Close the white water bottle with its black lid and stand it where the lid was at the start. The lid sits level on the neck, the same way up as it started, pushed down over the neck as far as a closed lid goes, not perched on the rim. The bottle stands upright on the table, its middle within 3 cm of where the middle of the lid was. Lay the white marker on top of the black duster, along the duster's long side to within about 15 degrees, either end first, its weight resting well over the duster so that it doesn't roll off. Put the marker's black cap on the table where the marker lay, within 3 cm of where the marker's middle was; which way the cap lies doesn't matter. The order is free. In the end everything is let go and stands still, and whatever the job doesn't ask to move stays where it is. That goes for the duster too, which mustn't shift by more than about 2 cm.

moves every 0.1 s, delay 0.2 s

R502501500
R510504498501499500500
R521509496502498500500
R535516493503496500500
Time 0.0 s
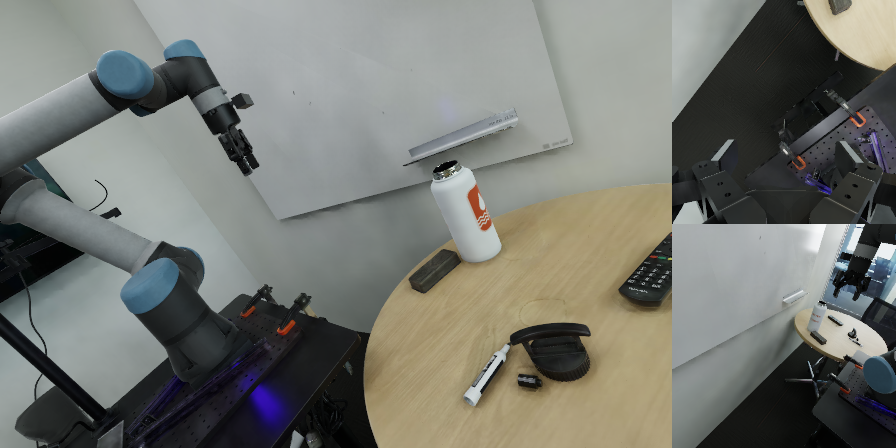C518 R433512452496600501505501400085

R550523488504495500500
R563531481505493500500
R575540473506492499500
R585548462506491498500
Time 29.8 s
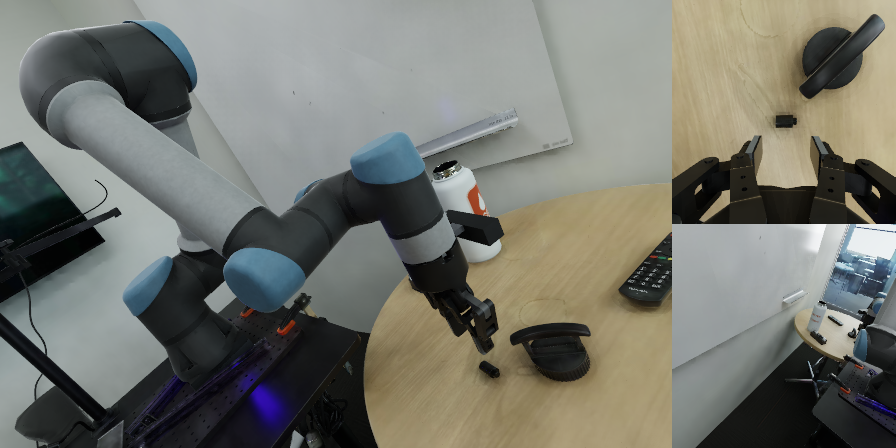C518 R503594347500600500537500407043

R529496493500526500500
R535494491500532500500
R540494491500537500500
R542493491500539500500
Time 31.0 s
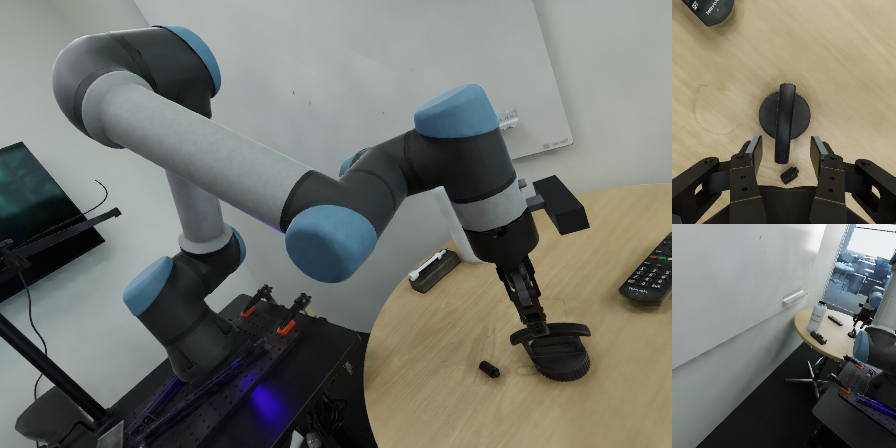C518 R526591343500600500466500406043

R502499499
hold
hold
hold
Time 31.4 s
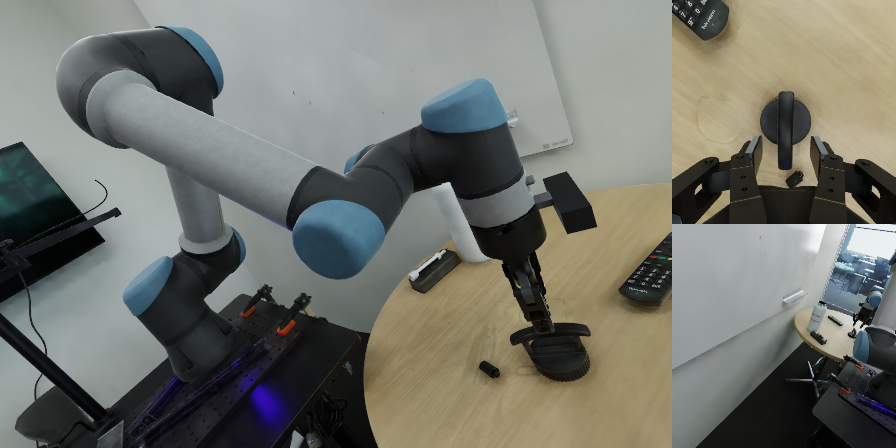C518 R527591343500600500464500407043

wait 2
R500506500
R500512500
R500518501
R500522501
R500523501
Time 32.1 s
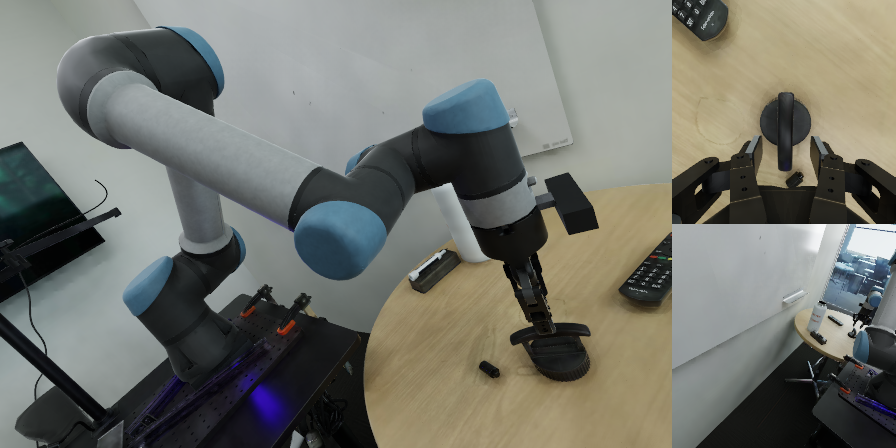C518 R527592343500600500464500407043

R500520501
R499519501
R499518501
R499515502
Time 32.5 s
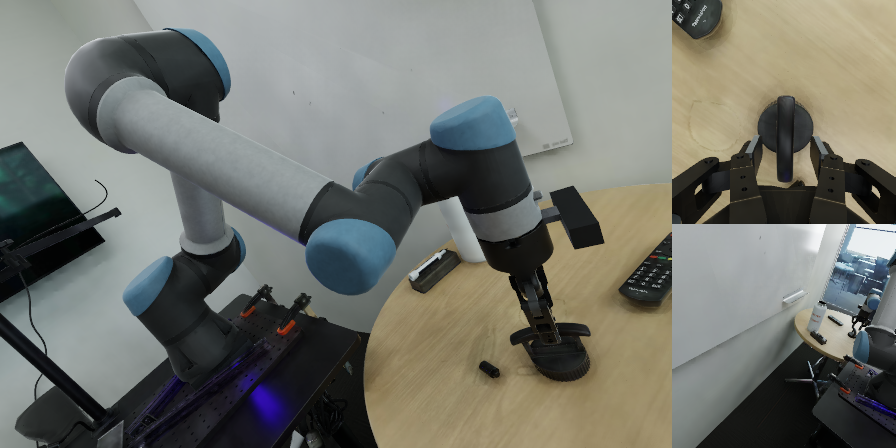C518 R527597343500600500464500407043

R499512502
R499509501
R499506501
R499504501
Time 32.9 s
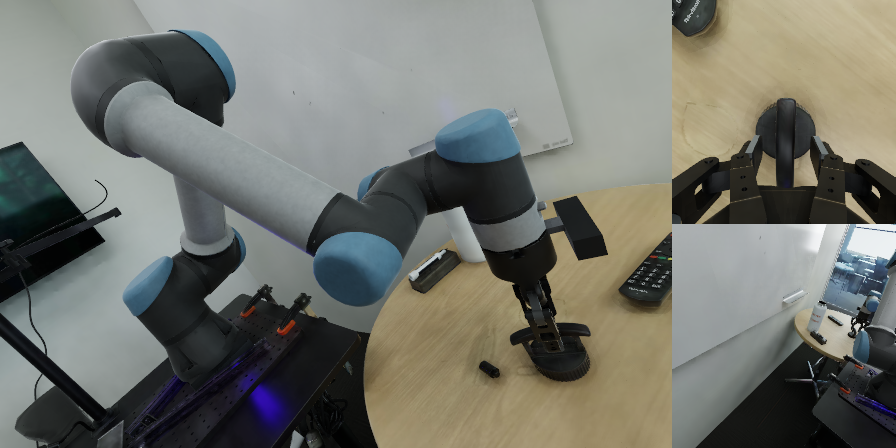C518 R527600343500600500464500407043

R499503501
R499502501500501501460
R499502501500501501460
R499501501500501500460
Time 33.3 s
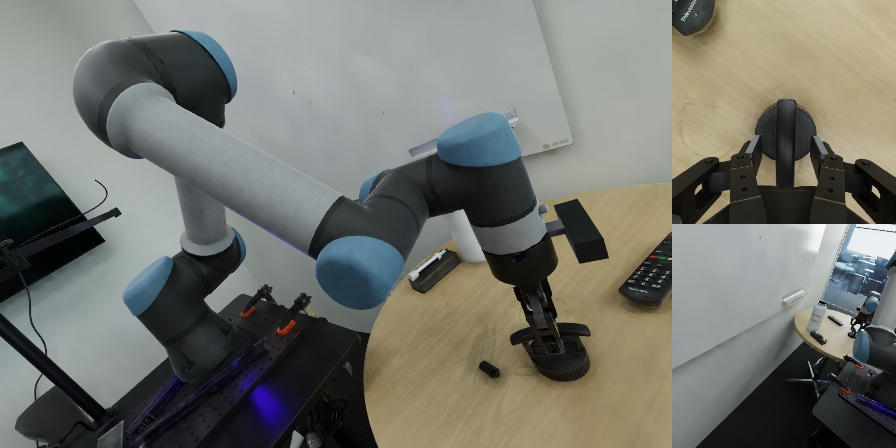C518 R527601343500600500464500407043

hold
R500499500500500500465
R500499500500500500481
R500499500500500500484
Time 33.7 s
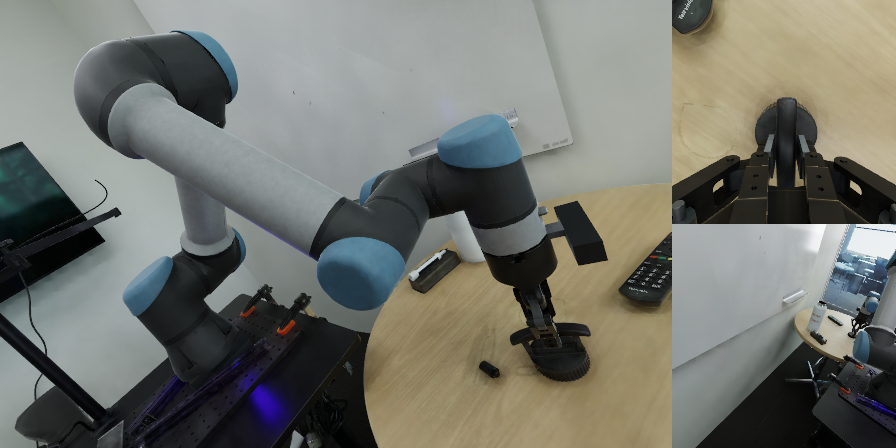C518 R527602343500600500463500407016

R500499500500500500484
R500493500500500500484
R500487500
R500481500
R500476500
R501473499
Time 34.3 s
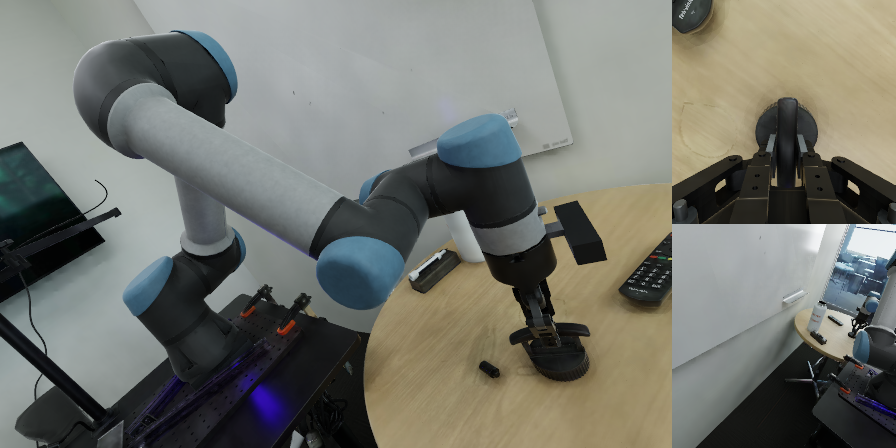C518 R526600343499600500463500407016

R502471499
R502475499
R502480499
R502485498
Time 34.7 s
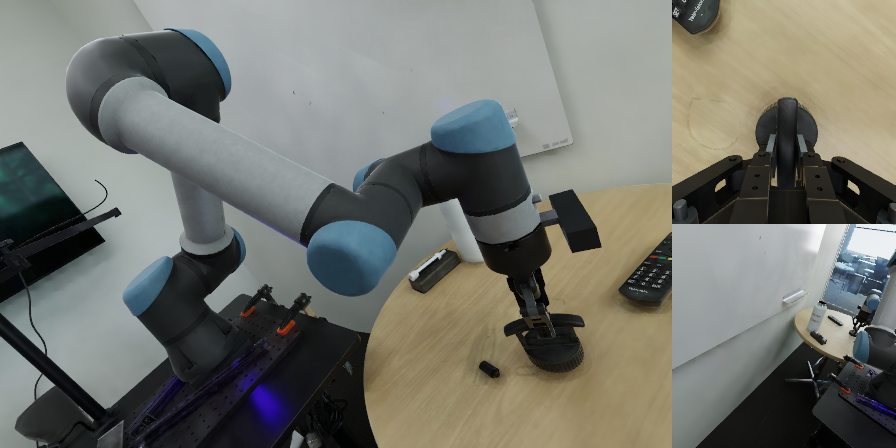C518 R526595344499600501463500407016

R503489498
R503492498
R503493498
R503493498
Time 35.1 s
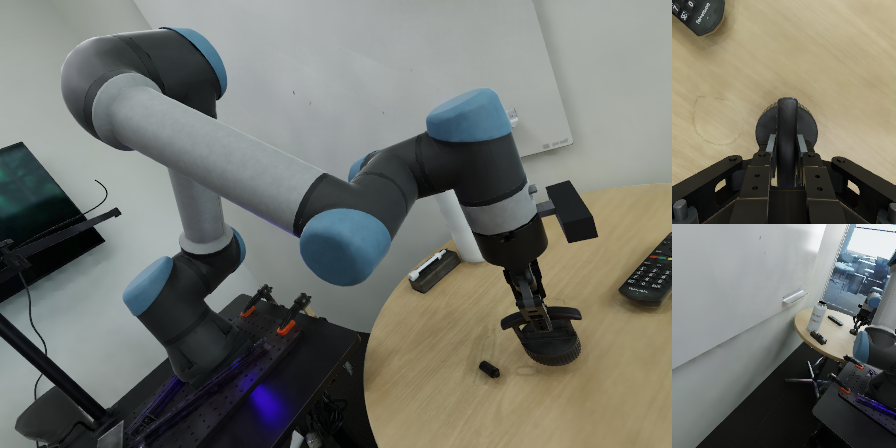C518 R526594344499600501463500407016

R502494498
R502495499
R501497499
hold
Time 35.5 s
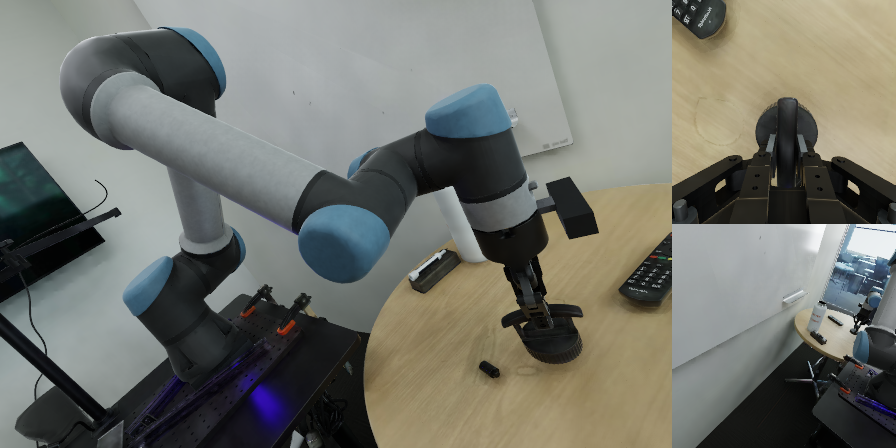C518 R527592343500600500463500407016

hold
hold
hold
hold
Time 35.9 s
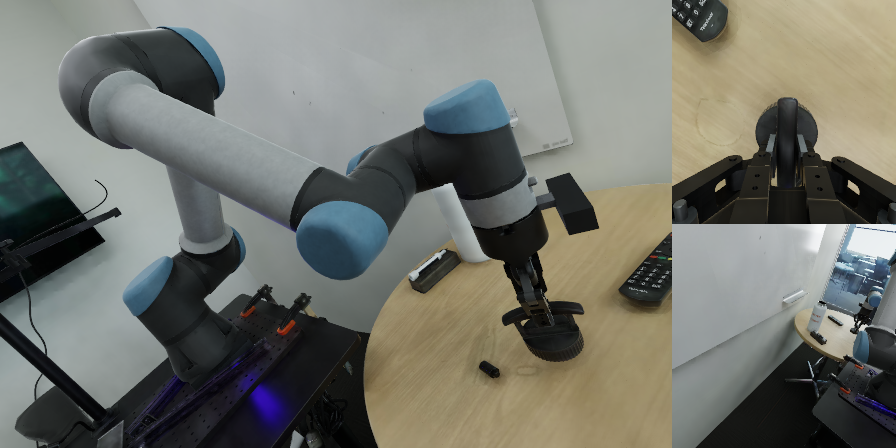C518 R527592343500600500463500407016

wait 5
R495501499500498500490
R482502494500494500490
R463502488500489500490
R442501482500483500490
R423501479500478500490
R409501479500474500490
R403501483500472500490
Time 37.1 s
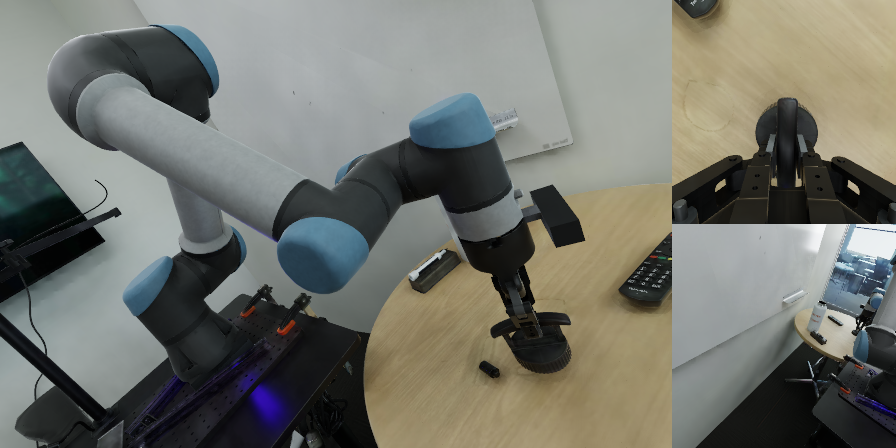C518 R515593339500600500475500403016

R405501489500473500490
R415501494500476500490
R434500498500481499490
R456500500500487499490
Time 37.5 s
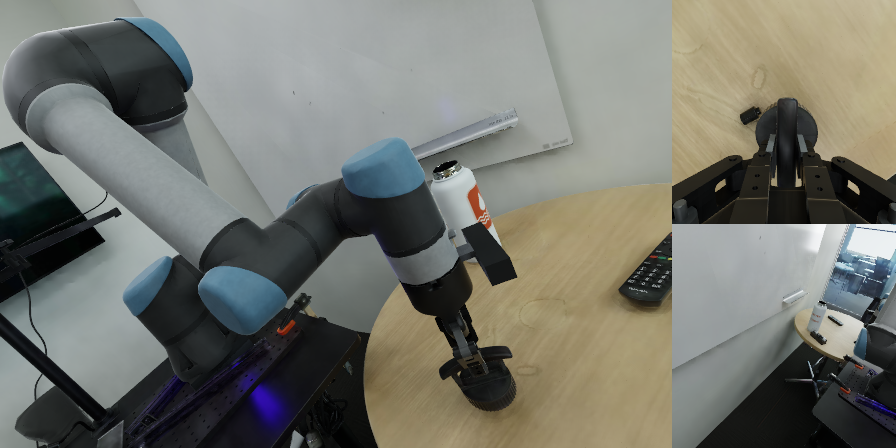C518 R495593336499600500495500400016

R474499500500493499490
R487499500500496500490
R494498500
R498498500
